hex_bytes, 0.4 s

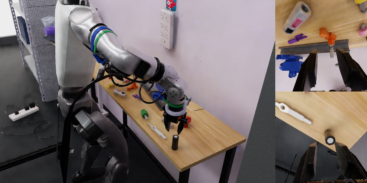R 121 509 656, 3 99 14, 89 4 -45, 32. L -75 517 1078, 64 77 3, -6 1 100, 31. Camera 585, 0 48 88, 100 0 0

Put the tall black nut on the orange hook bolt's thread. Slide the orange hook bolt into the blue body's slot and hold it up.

80180B8018078047F59AA7F17F48AE81C810832A03
